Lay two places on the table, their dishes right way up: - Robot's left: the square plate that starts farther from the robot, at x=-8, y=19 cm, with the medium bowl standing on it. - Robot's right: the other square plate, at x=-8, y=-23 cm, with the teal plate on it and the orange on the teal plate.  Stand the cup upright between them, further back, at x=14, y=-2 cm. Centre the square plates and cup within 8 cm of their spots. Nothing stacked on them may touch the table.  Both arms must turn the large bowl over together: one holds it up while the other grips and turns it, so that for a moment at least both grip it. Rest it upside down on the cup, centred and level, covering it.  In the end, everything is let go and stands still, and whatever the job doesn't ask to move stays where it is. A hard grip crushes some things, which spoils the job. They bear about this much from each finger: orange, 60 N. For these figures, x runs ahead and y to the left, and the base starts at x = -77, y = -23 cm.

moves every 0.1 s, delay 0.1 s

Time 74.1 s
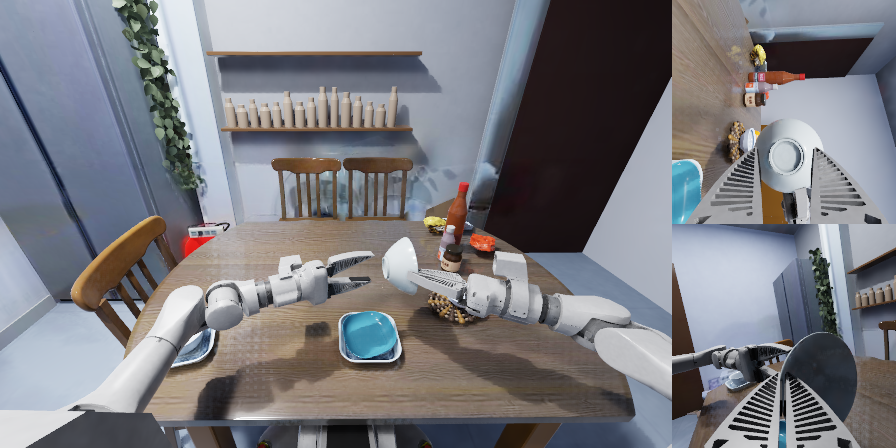C528 R541595379409499541540518590004e608584260 L521601392592501539502400499069e416584285 E500527

L503500498
Re504497499 L502499498
R500498500e505496499 L501498499
R502498501 L500498499
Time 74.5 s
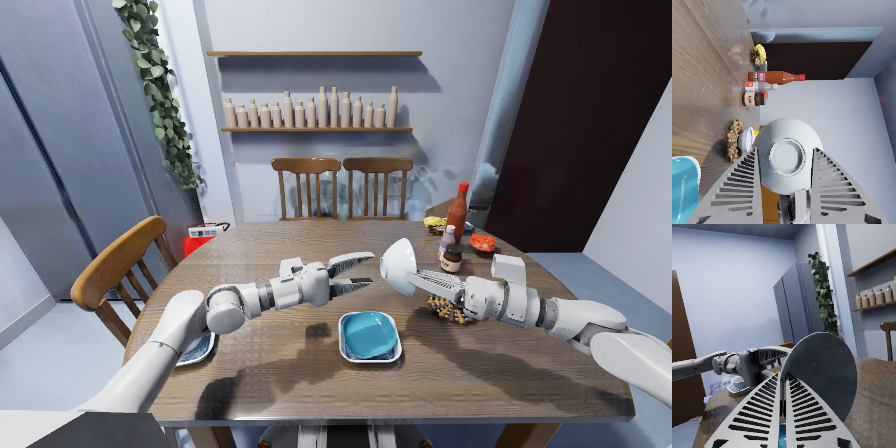C528 R540596378408497540539520590004e608584260 L521602391592500539500400500069e416585284 E500527

L500498500
hold
hold
hold
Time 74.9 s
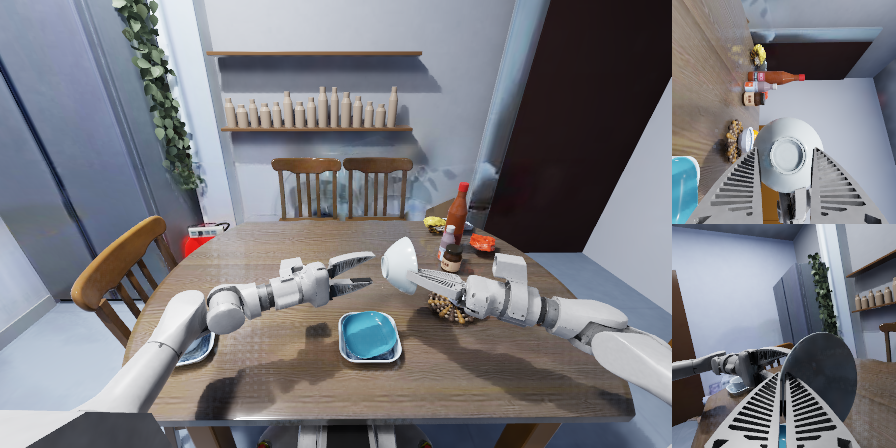C528 R541595379409497540539519590004e608584260 L521601391592500539500400500069e416585284 E500527

hold
hold
L505499500
L509499500
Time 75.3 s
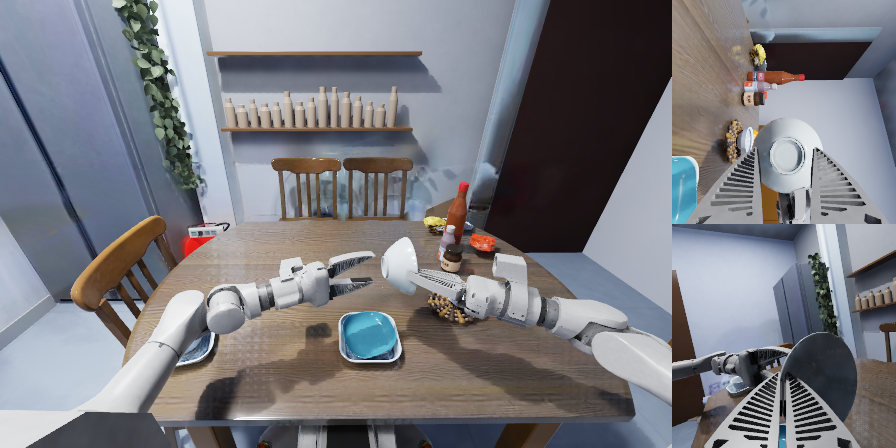C528 R540595378409497540539520590004e608583260 L522601391592500539500400500069e416585284 E500527

L511498501
L512499500
L510499500e499497505
L509499500e498496506
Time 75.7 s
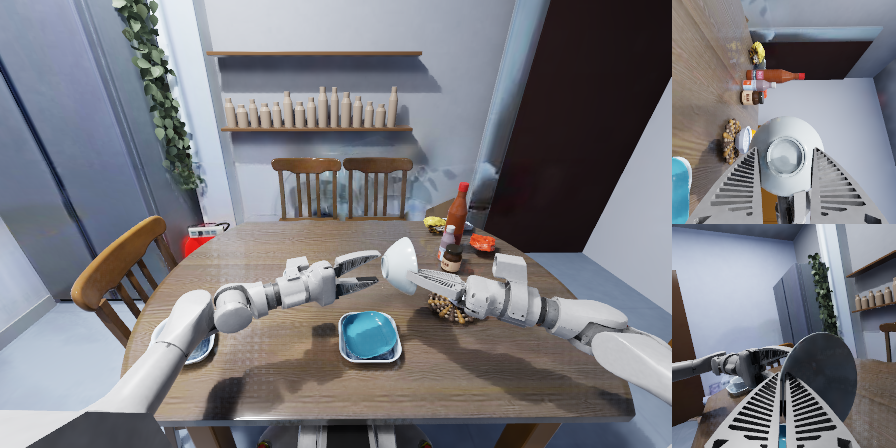C528 R540595378409497540539520590004e608583260 L527601391592500539499400501069e418585285 E500527

L502499503
L503498502500501500500
L506499501
L507499501
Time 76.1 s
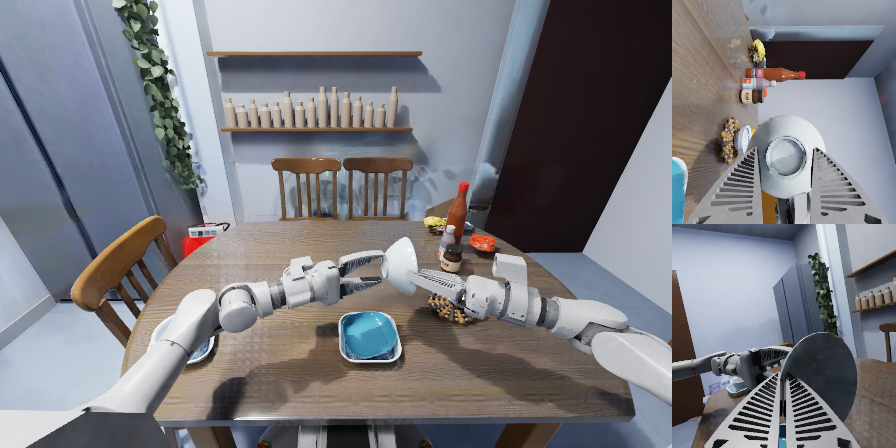C528 R540595378409497540539520590004e608583260 L528601392592500539500400501069e417585286 E500527

L506499500
L503500500500500501460
L501501500500500501460
L501499500500500500460
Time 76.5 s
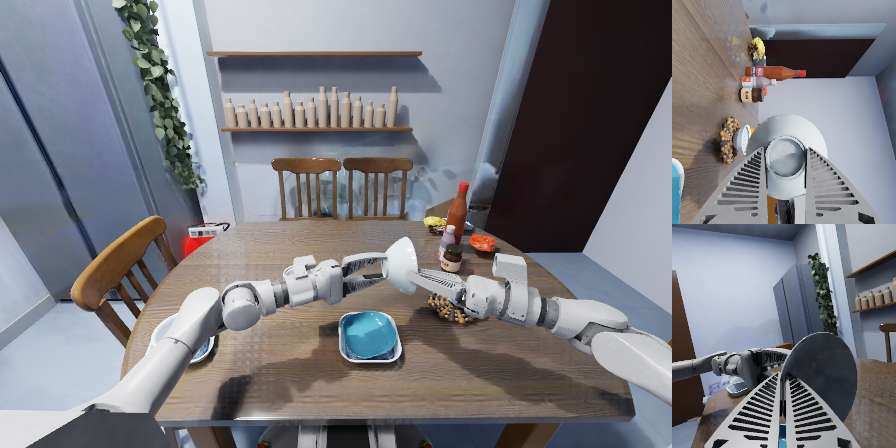C528 R540595379409497540539520590004e608583260 L529600392592501539500400501052e418585287 E500527

L501500500500500500460
L501500500500500500460
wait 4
R500501500499500500532
R500501500499500500532
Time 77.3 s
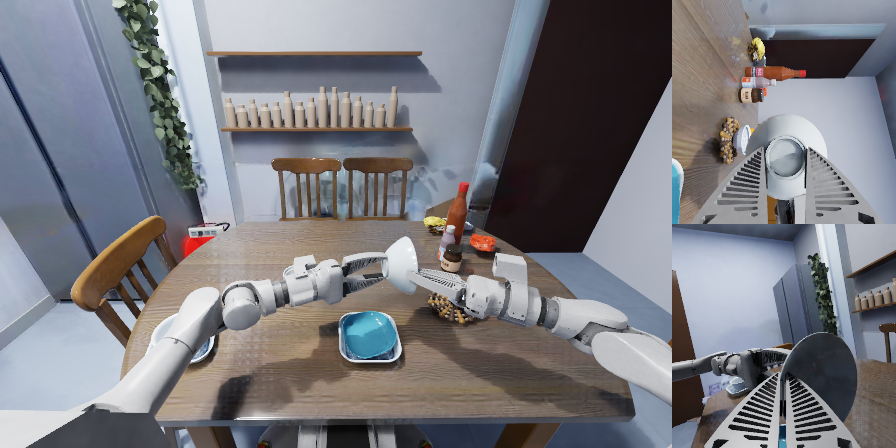C528 R540595378409497540539520590015e609583260 L529600392592501539500400501052e418585287 E500527

R505501498499500500519
R509500497
R517500495500501498500 L497499501500500502490
R524501494500501497500e515487493 L494499502500500504490
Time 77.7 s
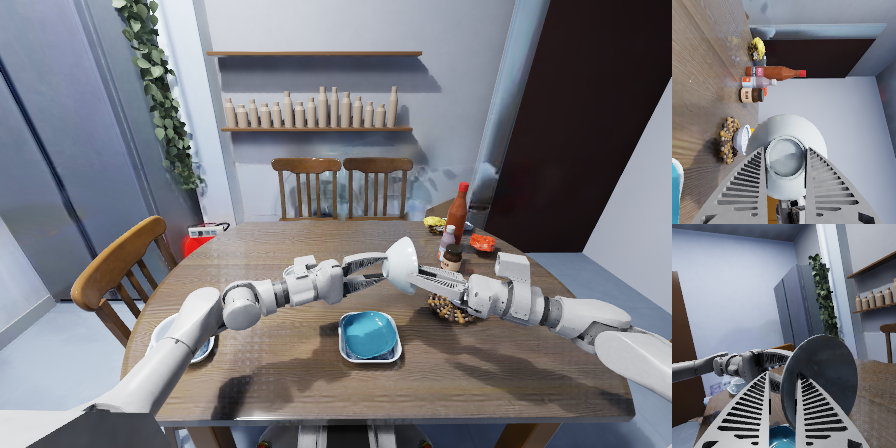C528 R543594378409497541539519590034e611582260 L529601392592502538502400501052e417584287 E500527

R527504495501501493500e519482495 L487496506501501508490
R529509498501501489500 L483495509502502511490
R529511504502501485500 L478491512502502514490
R528515508503502481500 L476491513502502517490
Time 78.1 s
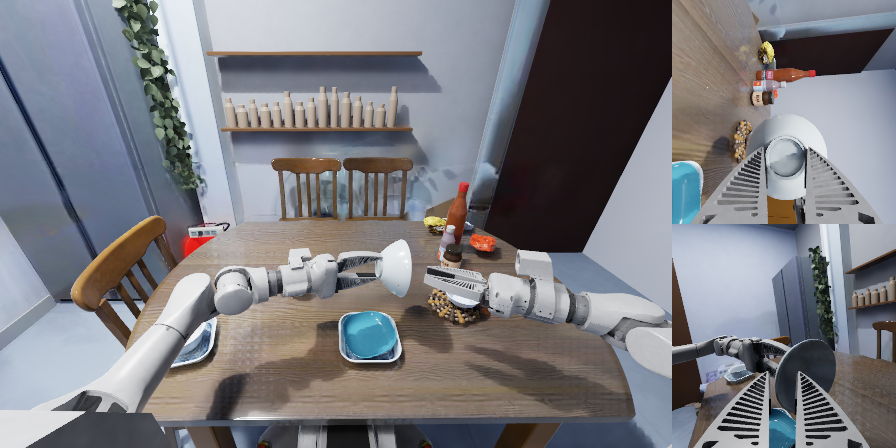C528 R553596377409509541542512590034e617575258 L524602394592516537517401501052e414579290 E500527

R528514512504502479500 L474491514503502518490e480471520
R525514510503502479500 L474491514503503518490e481467522
R526513511503502480494 L471492517502502518490
R525517509503501480494 L473489516502502518490
